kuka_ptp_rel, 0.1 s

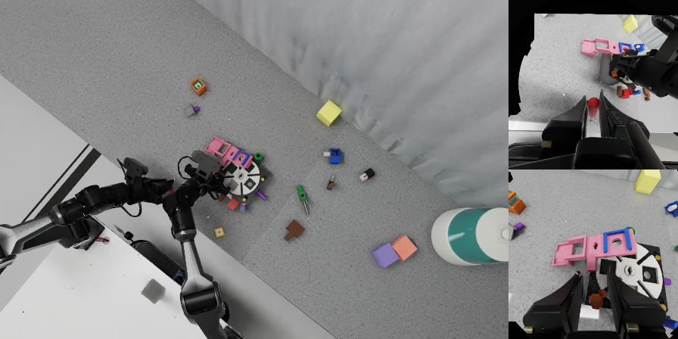R joints 54 121 -109 -37 61 60, 407 50 81, 68 -1 -73, 12 -99 13, 32. L joints -23 60 -39 -10 25 -36, 271 143 110, 67 -36 -65, 6 -84 53, 16. Camera 274 -165 1503, 13 9 -99, 61 -79 1

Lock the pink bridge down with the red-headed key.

R: PTP_REL {A1 0.09, A2 0.01, A3 0.08, A4 -0.20, A5 -0.05, A6 0.15}
R: GRIP(31.6)
L: PTP_REL {A1 -0.09, A2 -0.13, A3 0.06, A4 0.20, A5 0.05, A6 -0.26}
L: GRIP(0.0)
